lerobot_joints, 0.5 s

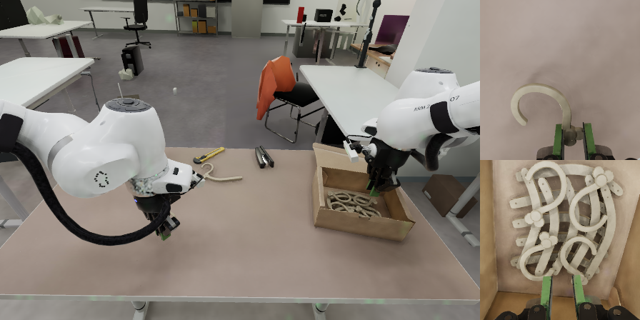R joints 14 -16 -13 -147 -5 132 -81, 429 -403 96, 0 0 -100, 100 -4 0, 18. L joints -46 -24 9 -158 7 135 0, 293 182 66, 0 1 -100, -65 -76 -1, 21. Camera -75 4 577, 80 -2 -60, 0 -100 3
{"right_j1.pos": 13.6, "right_j2.pos": -15.9, "right_j3.pos": -12.8, "right_j4.pos": -146.5, "right_j5.pos": -4.8, "right_j6.pos": 131.8, "right_j7.pos": -80.6, "right_grip.pos": 22, "left_j1.pos": -46.4, "left_j2.pos": -23.7, "left_j3.pos": 8.7, "left_j4.pos": -157.8, "left_j5.pos": 6.9, "left_j6.pos": 134.9, "left_j7.pos": 0.4, "left_grip.pos": 25}

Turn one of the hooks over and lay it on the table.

{"right_j1.pos": 13.7, "right_j2.pos": -13.3, "right_j3.pos": -12.9, "right_j4.pos": -147.1, "right_j5.pos": -4.5, "right_j6.pos": 134.9, "right_j7.pos": -80.5, "right_grip.pos": 22, "left_j1.pos": -46.3, "left_j2.pos": -23.8, "left_j3.pos": 8.8, "left_j4.pos": -157.8, "left_j5.pos": 6.7, "left_j6.pos": 134.9, "left_j7.pos": 0.6, "left_grip.pos": 0}
